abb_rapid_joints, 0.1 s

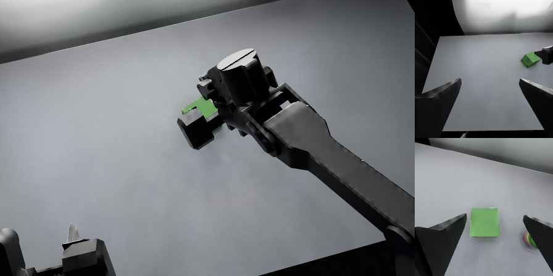R joints 21 128 105 -23 0 0, 560 -34 113, 65 26 -71, 36 -93 0, 86. L joints -1 69 73 -45 0 1, 345 247 280, 75 -1 -66, -2 -100 -1, 86. Camera 242 61 744, 36 -10 -93, -25 -97 0
T_ROB_R: MoveAbsJ [21.1,128.0,105.3,-22.8,-0.1,0.2], vmax, fine, tool0;
T_ROB_R: g_MoveTo 85.7;
T_ROB_L: MoveAbsJ [-0.8,68.9,72.8,-45.0,-0.1,0.9], vmax, fine, tool0;
T_ROB_L: g_MoveTo 86.0;

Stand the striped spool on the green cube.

T_ROB_R: MoveAbsJ [13.7,126.6,94.3,-13.2,-0.1,0.2], vmax, fine, tool0;
T_ROB_R: g_MoveTo 85.9;
